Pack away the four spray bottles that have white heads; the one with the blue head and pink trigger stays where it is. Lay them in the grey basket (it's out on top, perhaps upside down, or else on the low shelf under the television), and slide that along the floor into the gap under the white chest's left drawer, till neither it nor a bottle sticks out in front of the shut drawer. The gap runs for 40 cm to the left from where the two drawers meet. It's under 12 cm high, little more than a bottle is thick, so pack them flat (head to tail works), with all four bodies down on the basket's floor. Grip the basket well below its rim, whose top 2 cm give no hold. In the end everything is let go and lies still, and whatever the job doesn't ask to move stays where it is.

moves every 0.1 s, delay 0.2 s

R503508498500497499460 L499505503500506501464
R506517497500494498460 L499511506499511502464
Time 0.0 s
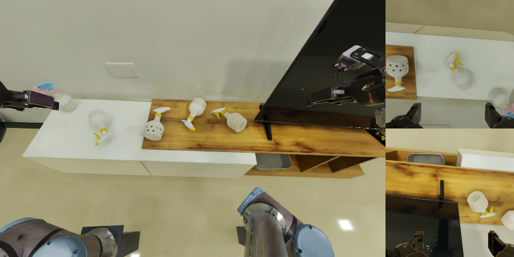C558 R601591330497588547400500494087 L396592321497589546400499497088

R512537493501488495460 L497522512498524505464
R518554489502483493490 L496533518497535508490
R524573485502477490465 L495545524496548510479
R529587482503472488479 L493554529496558512495
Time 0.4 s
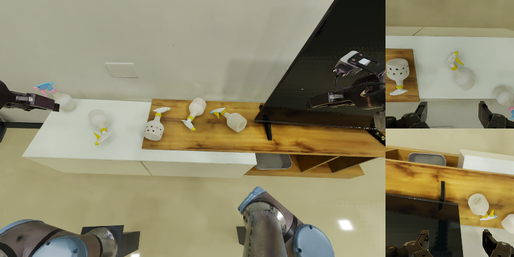C558 R603598328496588547401503486055 L396596323502589545401495514055

R532597480503468487493 L492561532495565514500
R534604479503466486493 L491564534495570514500
R535607478503465486500 L491567535495572515500
R536608478503465485500 L490568536495573515500
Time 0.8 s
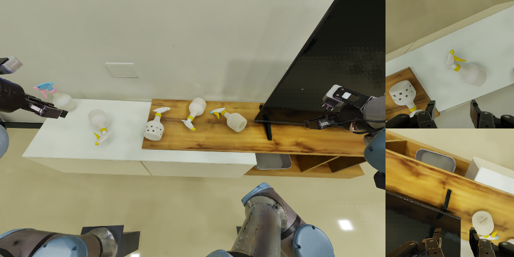C558 R611621324493588547409514462040 L394610331513592536422487561052

R536609477504465485500 L490568537495574515500
R535609477504465485500 L490568537495575515500
R535610477503465486500 L490568537494575515500
R534610477503464486500 L490568536494574515500
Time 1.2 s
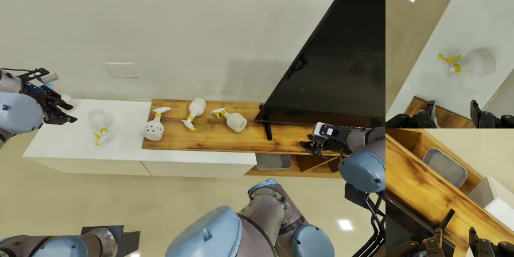C558 R620647319490588547426526437041 L392626339518596522473484595052

R534610477503464486500 L490568536494574515500
R534609476503464485500 L489568536494573515500
R534609476503464485500 L491564534494569514500
R533609476503464485500 L491560532494564513500
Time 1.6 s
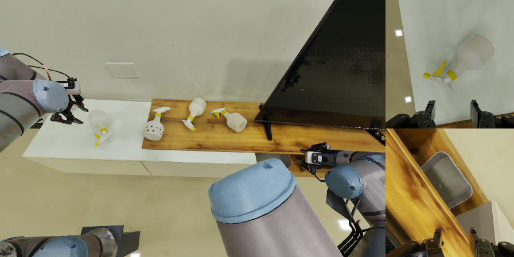C558 R629673314487588546452535420041 L389643348514599506535489593052

R533610478503465486500 L493549526495553510500
R532610480503466486500 L494539521496543508500
R527607493503470488500 L496526515498529505500
R523604504502474489500 L498516510499517503500
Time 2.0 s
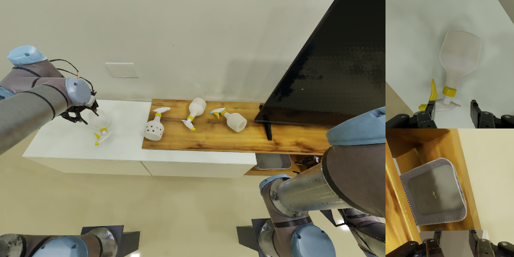C558 R637696309485588544478540411041 L387654354507600497572497570052

R516593520502481492500 L499508506500509502500
R511583532501487495500 L500504503500504501500
R505573541501493497500 L500501502
R502565546500496499500
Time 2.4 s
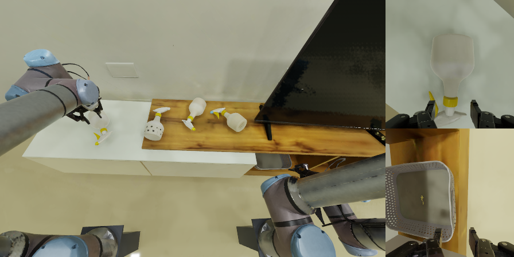C558 R643722312483589542501543410041 L387658356504600496581500559052

R500554543
R500545539
R499531527
R499520518
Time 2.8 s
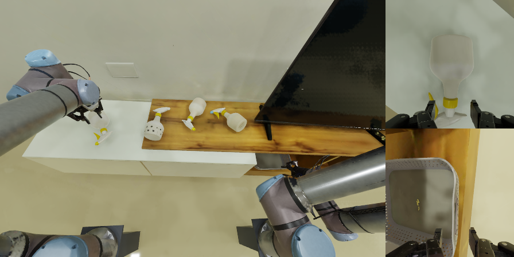C558 R644736322483589542503543410041 L387658356503600496581500558052

R499511510
R500506505
R500503503
R500501501
